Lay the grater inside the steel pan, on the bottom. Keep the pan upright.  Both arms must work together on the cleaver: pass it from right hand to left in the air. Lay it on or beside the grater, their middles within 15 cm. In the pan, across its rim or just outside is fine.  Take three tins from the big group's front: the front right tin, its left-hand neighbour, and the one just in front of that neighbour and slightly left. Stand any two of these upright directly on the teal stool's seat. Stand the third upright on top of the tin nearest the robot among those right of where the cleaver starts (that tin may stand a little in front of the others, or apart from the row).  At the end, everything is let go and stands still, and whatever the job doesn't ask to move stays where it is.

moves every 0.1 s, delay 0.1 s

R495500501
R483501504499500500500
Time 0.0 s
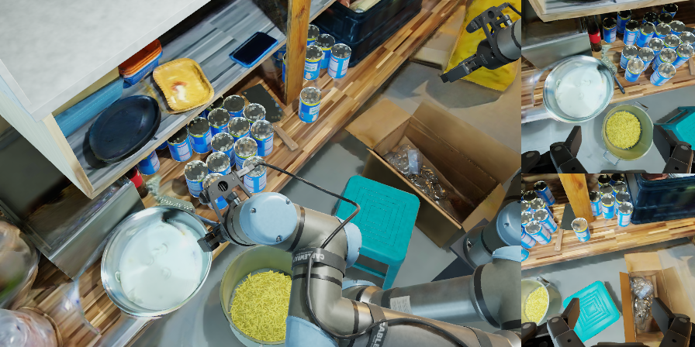C559 R625714453471588538580500560087 L482716345472588538580500560088

R463503509497500499500
R441507512495500499500
R421513513494501499500
R405520510494501498500
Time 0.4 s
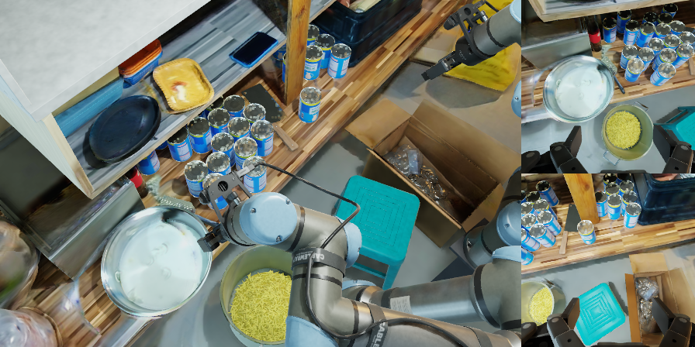C559 R611716456472589535580502560087 L482716345472588538580500560088

R392529506493501497500
R382540499493501496500
R376552489493501496500
R373562478494501496500
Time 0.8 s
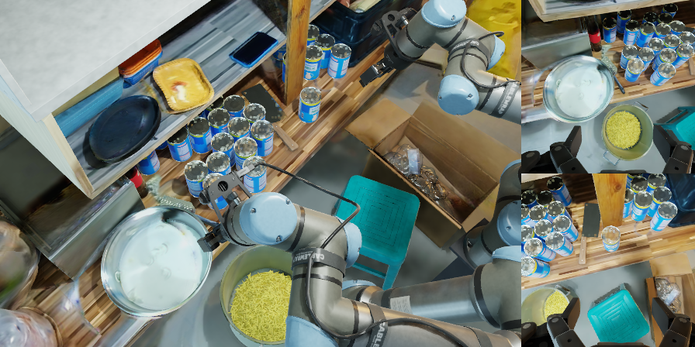C559 R571728458476593527581504559087 L482716345472588538580500560088

R376572469494501495500
R384579461495502495500
R395583454496502495500
R409582450497502495500
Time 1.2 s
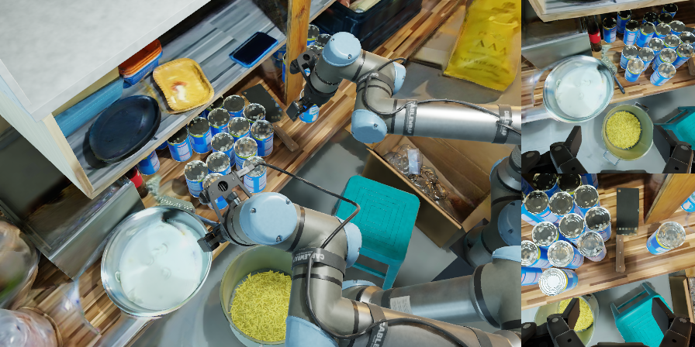C559 R527754446482596521582503557087 L482716345472588538580500560088

R425577452497501495500
R442568457498501496500
R459553466499501497500
R475533477
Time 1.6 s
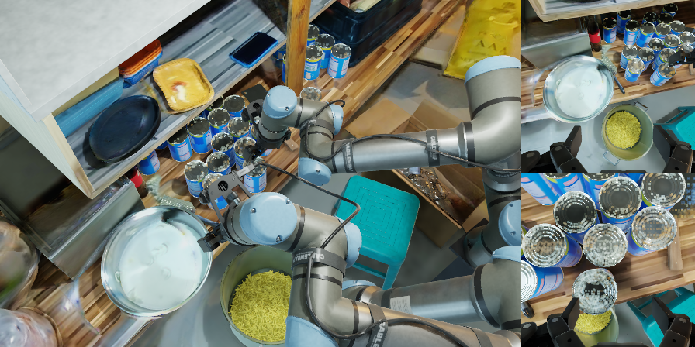C559 R501781430488598518583500556087 L482716345472588538580500560088

R489514490
R497503498
hold
hold
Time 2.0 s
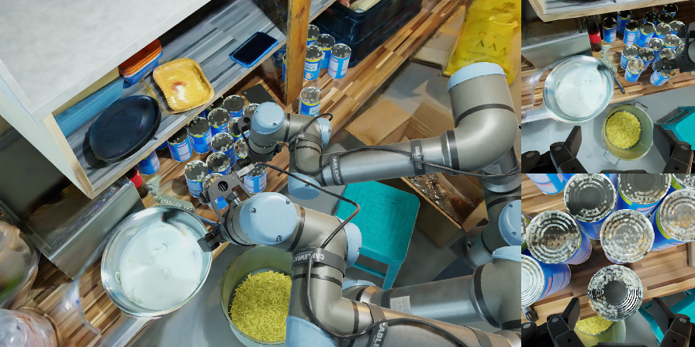C559 R497787426489598518583499555087 L482716345472588538580500560088

hold
R498504502
R498509503
R497512504
R498513504
R498513504
R498512504
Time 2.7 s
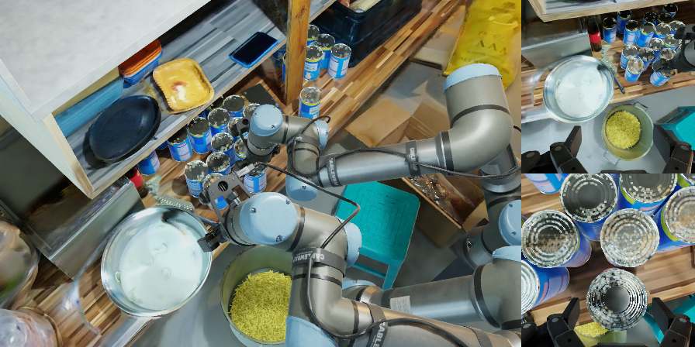C559 R495791427489598518583500555087 L482716345472588538580500560088

R499511504
R499509503
R500508503
R500507502
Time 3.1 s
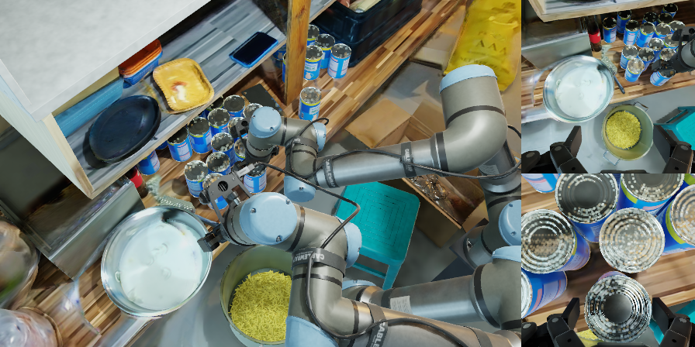C559 R495794428489598518583500555087 L482716345472588538580500560088

R500505502499500500460
R500503500499500500460
R500501500499500500460
R500500500500500500460
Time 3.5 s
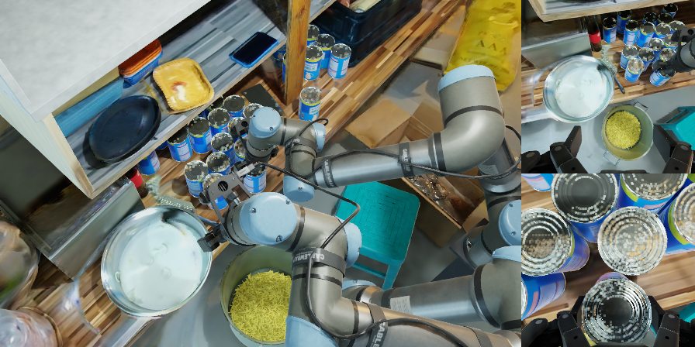C559 R495795429489598517583500555075 L482716345472588538580500560088

R500500500500500500460
R500500500500500500460
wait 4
R506492498
R512484497
R528473492
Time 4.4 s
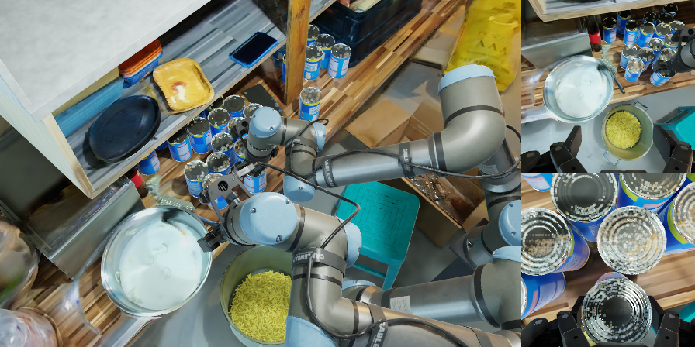C559 R496795428489598517583500555075 L482716345472588538580500560088

R537468489
R545466486
R545465487
R545466486
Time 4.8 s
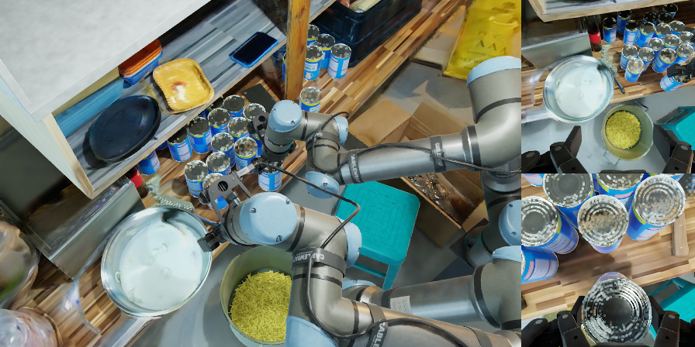C559 R509784425489598517583500555075 L482716345472588538580500560088

R545466487
R537472489
R529477491
R515487495
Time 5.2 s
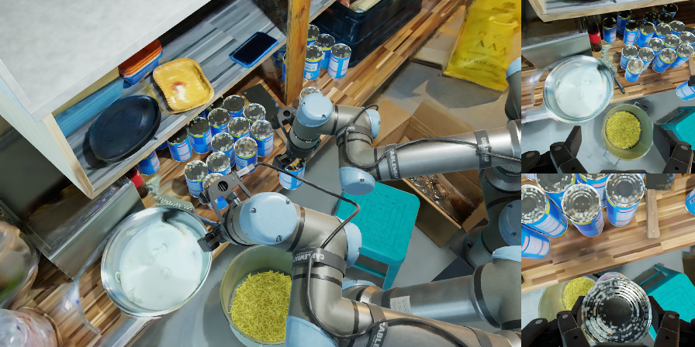C559 R524773420489598517583500555075 L482716345472588538580500560088

R506494498
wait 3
R501503502
R505515507500501500490
R512532514500503500490
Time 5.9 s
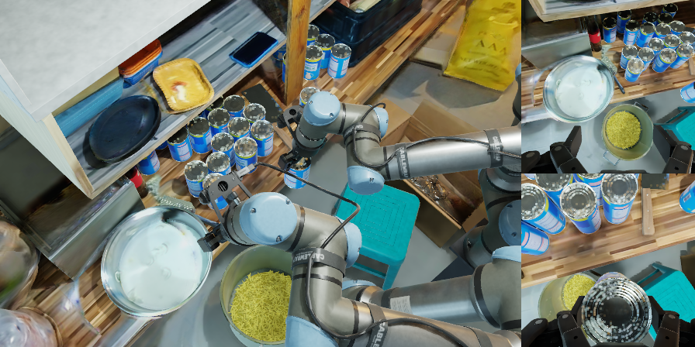C559 R527772420489598517583500555075 L482716345472588538580500560088

R520550521500505500490
R529563525500506500490
R539572529500507500490
R551577530500508500490
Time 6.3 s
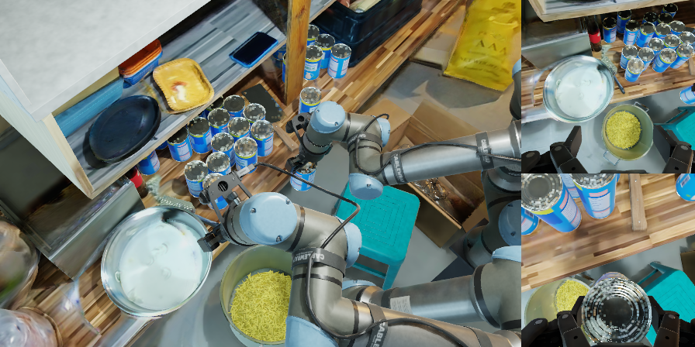C559 R535790427489598518587500550075 L482716345472588538580500560088

R562579530500508500490
R573577527500509500490
R581572523500509499490
R586564517500509499490
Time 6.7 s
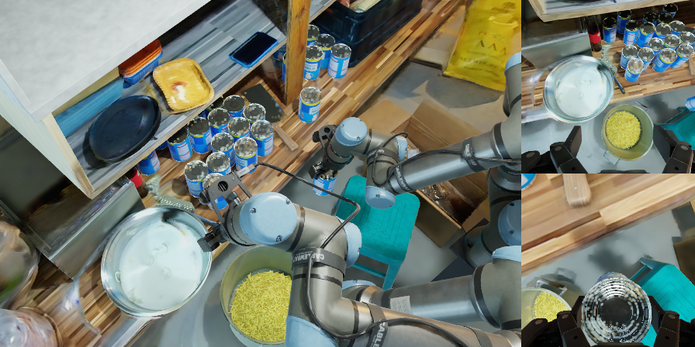C559 R558818437491598519591501541075 L482716345472588538580500560088

R589554511500509499490
R587543506500508500490
R583533501500508500490
R573524498500507500490
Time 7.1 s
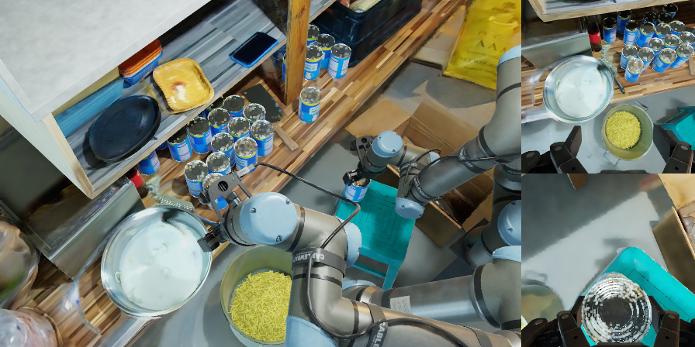C559 R589837441494598520595500531075 L482716345472588538580500560088

R561516496500506500490
R546510496500504500490
R529505497
R512502498
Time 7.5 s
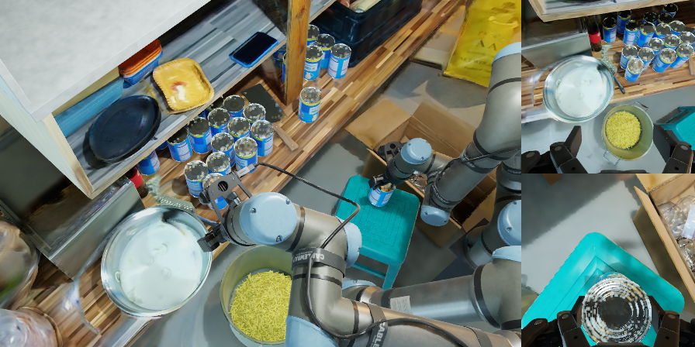C559 R610843440495598520597500524075 L482716345472588538580500560088

R503500500
hold
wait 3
R500504500
R500507500
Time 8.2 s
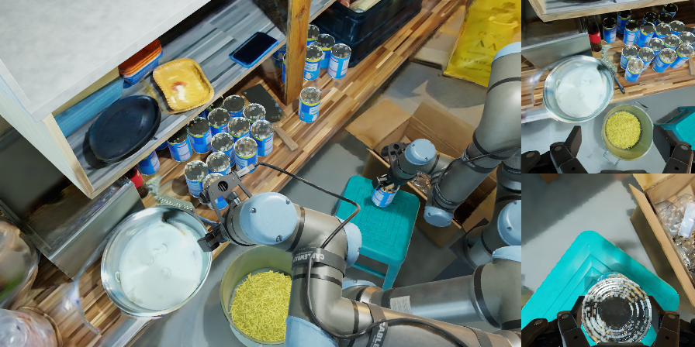C559 R612843440495598520597500524075 L482716345472588538580500560088

R500510500
R500508500
R500507500500501500490
R500506500
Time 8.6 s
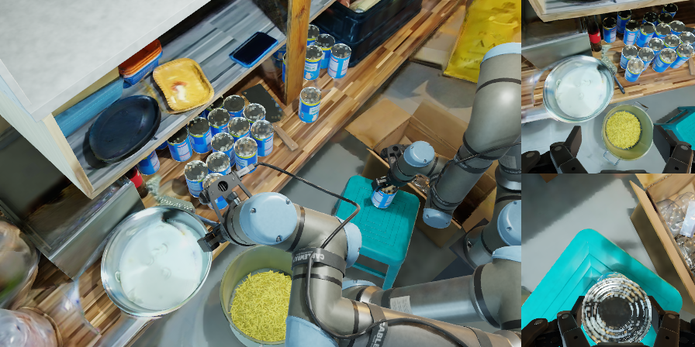C559 R612846440495598520597500524075 L482716345472588538580500560088

R500506500
R500505500
R500503500501500500514
R500501500501500500513
